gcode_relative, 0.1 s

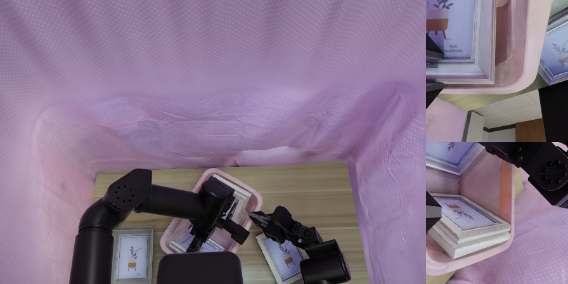R 331 -160 193, 47 71 -53, 83 -55 1, 0. L 227 42 173, -63 42 -65, -54 36 76, 27. Camera 53 -29 1412, 41 0 -91, -2 -100 -1

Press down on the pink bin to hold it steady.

T2 G91 G1 X0.5 Y-0.3 Z-1.1 A0.0 B0.0 C0.0 S0.0
